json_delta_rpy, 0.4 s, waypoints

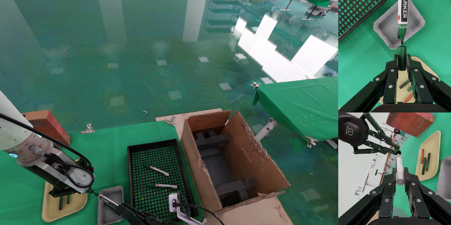R 319 32 211, 58 81 -9, 26 -29 -92, 13. L 403 153 209, -10 -14 -98, -82 58 0, 14. Camera 221 -57 778, 63 -18 -75, -19 -98 7

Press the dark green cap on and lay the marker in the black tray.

{"right": {"position": {"x": 0.2, "y": 0.0, "z": 0.2}, "grip": 0.00}, "left": {"position": {"x": -12.7, "y": -18.9, "z": 3.2}, "rotation": {"roll": 0.3, "pitch": -0.1, "yaw": -0.6}, "grip": 0.00}}
